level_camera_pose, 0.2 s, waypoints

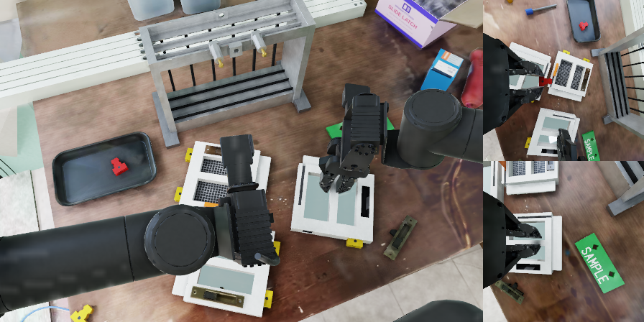R 202 761 322, -1 100 -1, 99 1 -17, 16. L -3 686 223, -5 94 33, 99 0 13, 29. Camera 783, 0 89 45, 100 0 0
R550690331499600499599501483016 L499672306495594533599500513029

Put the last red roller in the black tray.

R550690331499600499599501483000 L493670308493594534598501518000
